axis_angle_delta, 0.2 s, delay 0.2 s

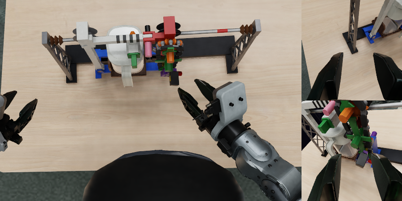R 248 -53 200, 75 58 -33, 49 -81 -32, 34. L 222 260 197, 75 -32 -57, -37 -93 3, 38. Camera 109 20 821, 18 0 -98, 2 -100 0

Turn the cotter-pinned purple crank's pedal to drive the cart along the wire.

right position: -0.1 0.8 -3.1; rotation: 0.05 0.35 -0.94 13.5; gripper: 3.5
left position: 0.0 0.5 0.3; rotation: 0.83 -0.35 0.43 1.1; gripper: 3.9
